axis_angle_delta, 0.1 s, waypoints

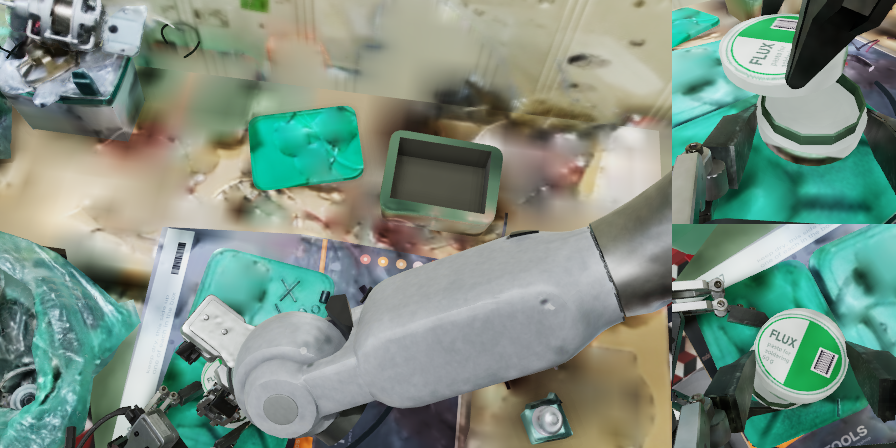R 311 154 151, 19 33 -93, 87 -50 0, 62. L 289 154 105, 63 -67 -39, -73 -69 0, 63. Camera 115 16 1010, 42 3 -91, 6 -100 0

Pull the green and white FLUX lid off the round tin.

right position: 2.8 0.3 -0.8; rotation: 0.00 0.03 -1.00 3.1; gripper: 2.1
left position: 0.0 0.0 -0.4; rotation: -0.71 -0.59 0.38 0.2; gripper: 2.3
